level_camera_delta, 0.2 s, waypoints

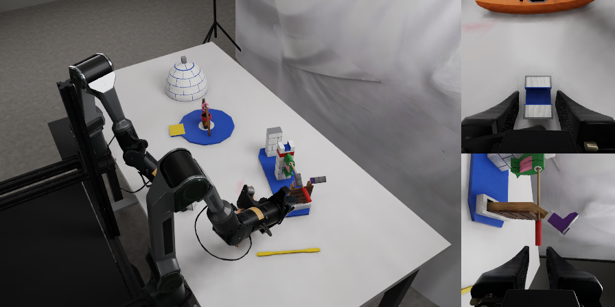R 159 871 726, 74 28 61, 31 -95 6, 23. L -144 989 833, 61 77 -18, -27 0 -96, 49. Camera 1009, 0 69 73, 100 0 0

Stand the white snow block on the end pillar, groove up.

R500500500500500500502 L505501500500499500501
